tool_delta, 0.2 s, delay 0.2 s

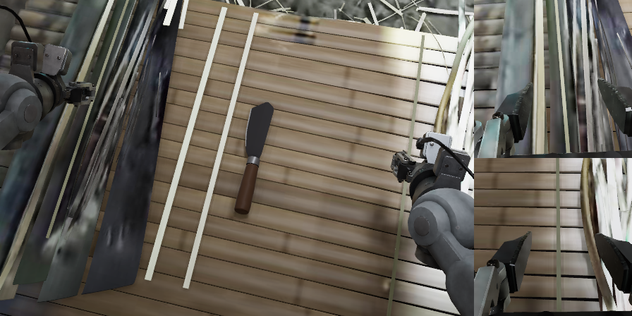R 323 1109 539, 14 74 66, 98 0 -21, 60. L -295 1097 680, 12 80 59, 98 0 -19, 59. Camera 1223, 0 90 44, 100 0 0

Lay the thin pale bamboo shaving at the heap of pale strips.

R498500501500500500499 L500500500500500500501
